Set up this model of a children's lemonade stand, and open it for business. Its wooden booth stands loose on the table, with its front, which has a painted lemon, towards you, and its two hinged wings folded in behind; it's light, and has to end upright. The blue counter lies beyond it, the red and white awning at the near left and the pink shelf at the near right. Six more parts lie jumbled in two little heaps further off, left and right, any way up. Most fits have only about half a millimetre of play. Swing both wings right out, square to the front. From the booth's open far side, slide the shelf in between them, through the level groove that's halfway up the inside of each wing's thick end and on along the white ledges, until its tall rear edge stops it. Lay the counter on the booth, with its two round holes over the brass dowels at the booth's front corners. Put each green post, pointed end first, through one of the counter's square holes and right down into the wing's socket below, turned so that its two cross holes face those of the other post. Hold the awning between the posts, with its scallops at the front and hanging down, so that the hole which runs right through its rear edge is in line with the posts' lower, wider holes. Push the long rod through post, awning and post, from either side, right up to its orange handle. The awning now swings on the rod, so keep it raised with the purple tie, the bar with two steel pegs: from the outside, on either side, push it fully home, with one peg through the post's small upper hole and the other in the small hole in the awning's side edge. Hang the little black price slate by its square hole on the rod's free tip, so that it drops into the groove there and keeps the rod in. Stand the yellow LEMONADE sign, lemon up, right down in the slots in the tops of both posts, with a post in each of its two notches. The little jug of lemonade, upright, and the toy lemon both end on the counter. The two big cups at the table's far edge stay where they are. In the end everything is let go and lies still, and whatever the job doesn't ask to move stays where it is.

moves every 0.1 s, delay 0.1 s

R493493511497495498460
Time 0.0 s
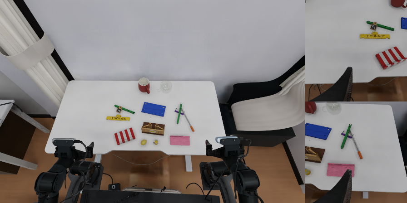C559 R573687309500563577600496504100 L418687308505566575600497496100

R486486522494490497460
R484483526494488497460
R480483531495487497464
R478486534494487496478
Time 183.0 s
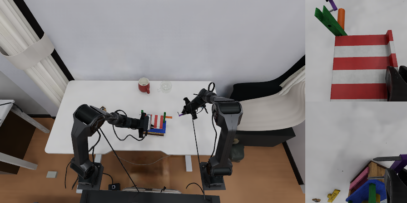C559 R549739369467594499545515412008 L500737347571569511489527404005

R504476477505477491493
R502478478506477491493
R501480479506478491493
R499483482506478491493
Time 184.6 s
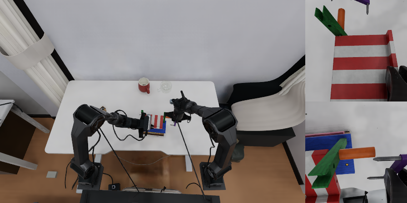C559 R533734354501600507599500485008 L500737347571569511489527404005

R491498503503498498493
R492496503502499499493
R492496503502499499493
R493496503502499499493
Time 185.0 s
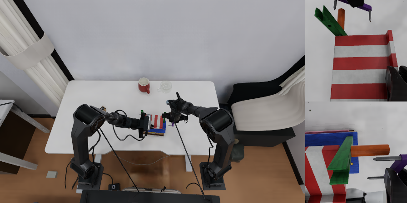C559 R530735354502600508599499488008 L500737347571569511489527404005

R493496502502499498493
R496496502
R500496502
R502496502
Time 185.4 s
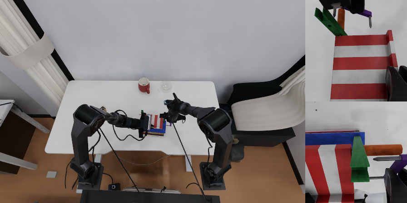C559 R527735354502600509599499490008 L500737347571569511489527404005

R503495502
R503495502
R503495502
R502496502
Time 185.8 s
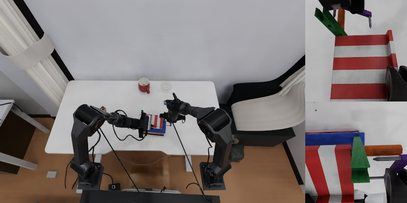C559 R527735354503600509599498489008 L500737347571569511489527404005

R501496501
R501497501
R500497501
R500498501
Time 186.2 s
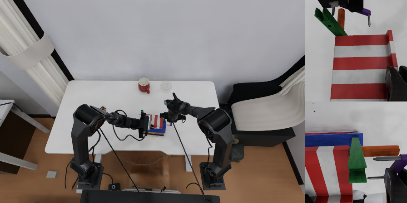C559 R528735355504599510599497489008 L500737347571569511489527404005

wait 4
R497499500
R494498500
R495499499
R497500499
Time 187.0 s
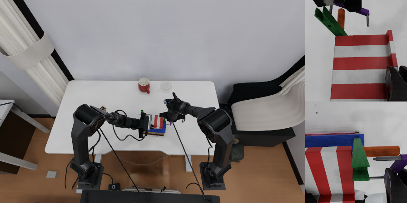C559 R526733355503599510599498489008 L500737347571569511489527404005

R498501499
R498501499
R497502499
R496502499
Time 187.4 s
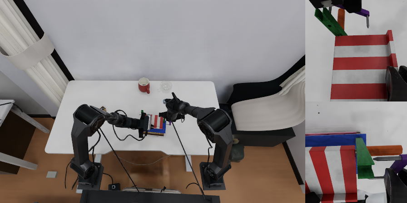C559 R526733355503599510599498489008 L500737347571569511489527404005

R496503499
R497503499
R496504499
R495504499
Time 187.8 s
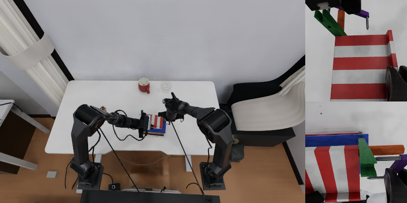C559 R525733355503599510599498488008 L500737347571569511489527404005

R495504499
R496505499
R496505499
R496505499
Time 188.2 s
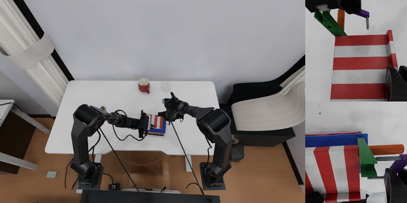C559 R525733355504599510599497488008 L500737347571569511489527404005

R496503499
R497502500
hold
hold
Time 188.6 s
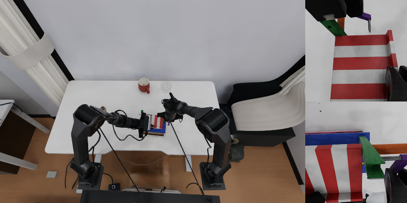C559 R524734355504599509599497489008 L500737347571569511489527404005

hold
R498501500500500500508
R497501500
R496501500
R497500499
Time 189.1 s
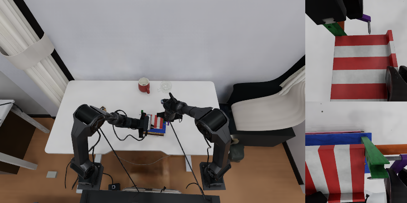C559 R523734355504599510599497490008 L500737347571569511489527404005

hold
hold
R500500499
R499501499
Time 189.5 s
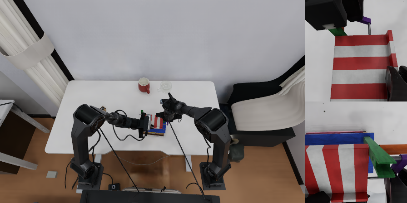C559 R522734355503599510599498490008 L500737347571569511489527404005

R499500499
R498500499
R498500499
R498500500
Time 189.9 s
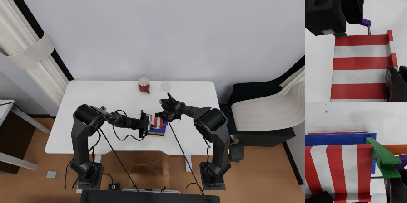C559 R521734355503599510599498489008 L500737347571569511489527404005

R496500500
R495500500
R494500500
R494500500
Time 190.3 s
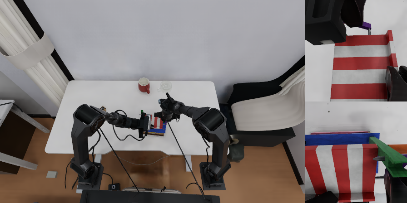C559 R519734356504599510599498489008 L500737347571569511489527404005

R497500500
hold
hold
hold
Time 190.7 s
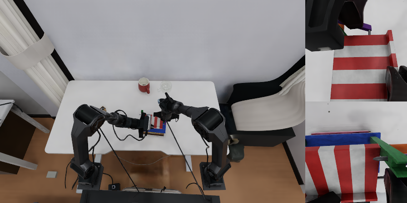C559 R519734356504599509599497488008 L499737347571569511489527404005

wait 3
R499500499500499500514 L500500500500500500516
R499501499500500500512 L500500500500500500516
R500492499500500500506 L490490497500500500511
R503482501 L480480494
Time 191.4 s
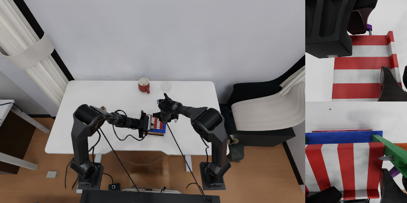C559 R518734355504599509599497490020 L499736347572569511489527404020

R516478499 L467478494
R529475497 L460482495
R536479494 L460487496
R544489493 L461494498497497500500
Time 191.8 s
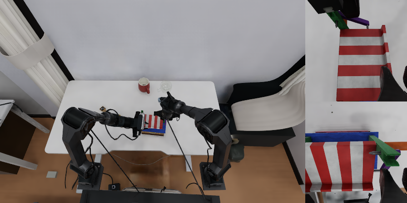C559 R522727355503599511600498490020 L488730346572569512489528404020

R548497493 L462499500495493501500
R548501495 L464503502494491501500
R547502496 L471505504494488501500
R546501497 L477506504493486502500
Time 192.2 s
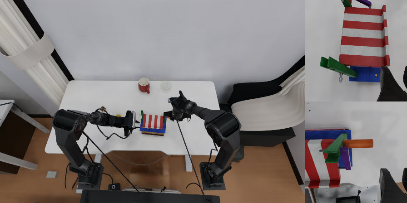C559 R538727352505599509599496490020 L476730347570570515499522402020

R545501496 L481506505493485502500
R546502496 L482507507493483503524
R546502495 L482508508493483503524
R546502495 L483508508493483503512
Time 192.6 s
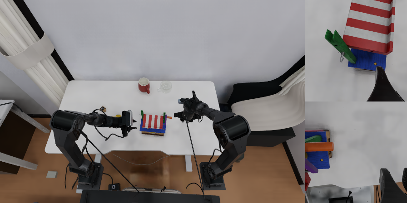C559 R551728351504600509599497490020 L473731349566572519511516402042

R531501496 L483510508491480503500
R516500497 L482511508490478503500
R507499498 L481512509489476503500
R504498498 L481512509489476503500
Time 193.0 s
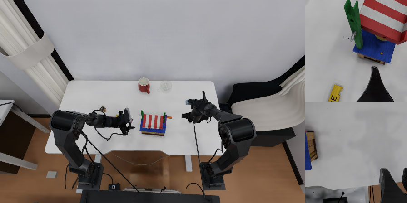C559 R558729351504600509599497490020 L468734352559576527535506406043

R503498498 L481513509489476503500
R503498498 L481513509490476503500
R503499498 L482513509490476503500
R502500499 L481514508489476503500
